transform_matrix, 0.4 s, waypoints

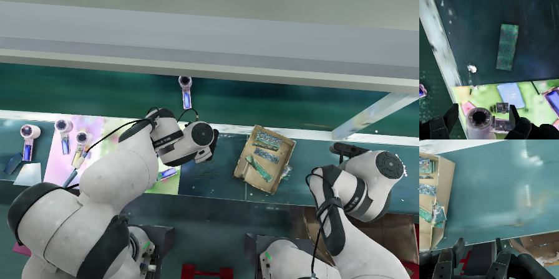R 304 -411 203, 0 0 -100, -18 -98 0, 48. L 431 131 101, 16 25 -96, -98 19 -11, 73. Camera 170 4 1181, 25 2 -97, 8 -100 0
right matrix: 0.984 -0.175 0.002 0.304 -0.175 -0.984 0.002 -0.411 0.002 -0.003 -1.000 0.203; gripper: 0.048
left matrix: -0.154 -0.976 0.157 0.431 -0.949 0.190 0.251 0.131 -0.275 -0.110 -0.955 0.101; gripper: 0.073

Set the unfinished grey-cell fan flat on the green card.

right matrix: 0.985 -0.172 -0.002 0.304 -0.172 -0.985 -0.003 -0.411 -0.001 0.003 -1.000 0.203
left matrix: -0.079 -0.974 0.211 0.456 -0.722 0.202 0.662 0.167 -0.688 -0.100 -0.719 0.075; gripper: 0.080
